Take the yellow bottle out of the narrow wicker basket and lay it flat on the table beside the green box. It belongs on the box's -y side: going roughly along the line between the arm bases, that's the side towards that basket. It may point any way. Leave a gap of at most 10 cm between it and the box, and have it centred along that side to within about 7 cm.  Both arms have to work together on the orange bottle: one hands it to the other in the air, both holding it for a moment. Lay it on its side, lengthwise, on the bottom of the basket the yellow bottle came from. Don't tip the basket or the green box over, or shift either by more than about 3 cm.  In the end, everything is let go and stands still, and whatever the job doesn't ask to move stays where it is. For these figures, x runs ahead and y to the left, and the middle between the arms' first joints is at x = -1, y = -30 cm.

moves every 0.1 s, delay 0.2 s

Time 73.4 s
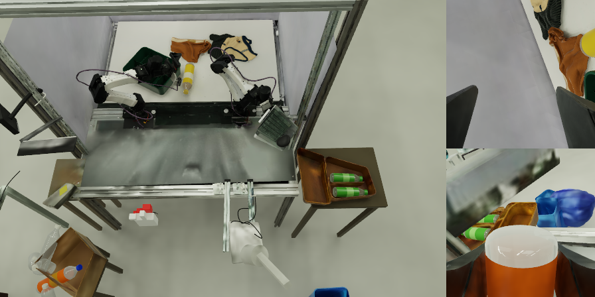C562 R566869467533490406412533466057 L429872587577533555467594490091

R497496499499502497490
R497497499
R497498499
R497498499
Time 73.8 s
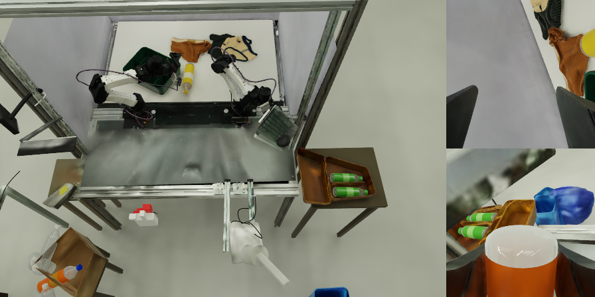C562 R566870467532490406412534466057 L429872587577533555467594490091

R497499499
R497500499
R497500499
R497500499
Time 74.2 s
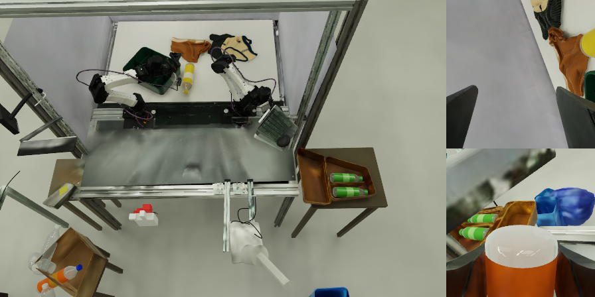C562 R566869467532489406412534466057 L429872587577533555467594490091

R497500499
R497500499
R493500489499504497490
R490500480498507495490
R485500468496510491490
R484497463494510488490
R487492472494507489490
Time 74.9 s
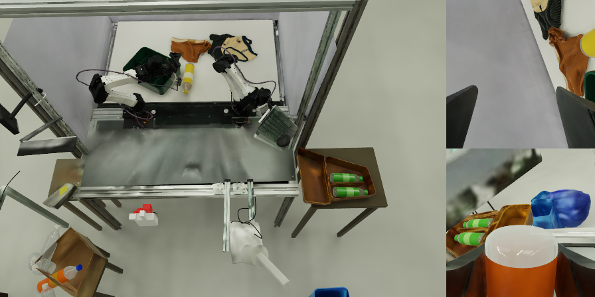C562 R563871461525489404411536472057 L429872587577533555467594490091

R487486471492507486490
R490481470490506483490
R491483468490506483490
R498483466490504479490
